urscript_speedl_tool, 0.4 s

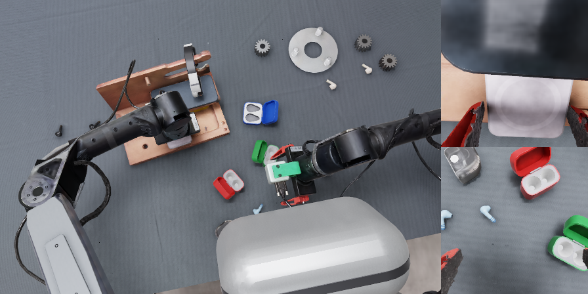R 137 921 153, -49 86 -10, -19 0 98, 98. L -110 984 280, -5 100 9, 94 2 33, 64. Camera 1024, 0 97 25, 100 0 0

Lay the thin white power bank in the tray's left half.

speedl(in_tool([0.000, 0.000, 0.000, 0.00, 0.00, 0.00]), a=5) # right
rq_move(0) # right
speedl(in_tool([0.036, 0.000, 0.020, 0.00, 0.00, 0.00]), a=5) # left
rq_move(195) # left
